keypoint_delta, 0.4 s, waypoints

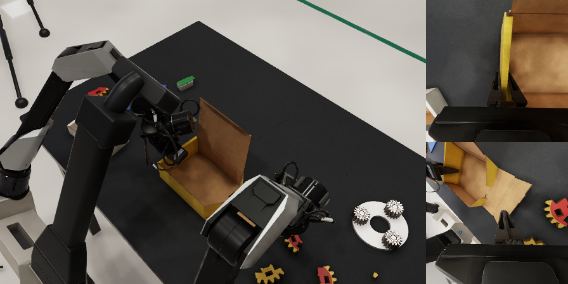R 105 875 517, -29 78 55, 85 48 -23, 0. L -102 932 737, 25 94 23, 68 -1 -73, 9. Camera 964, 0 76 65, 100 0 0

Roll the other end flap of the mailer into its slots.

R522545476494490507487495500 L500500501494500504506500492
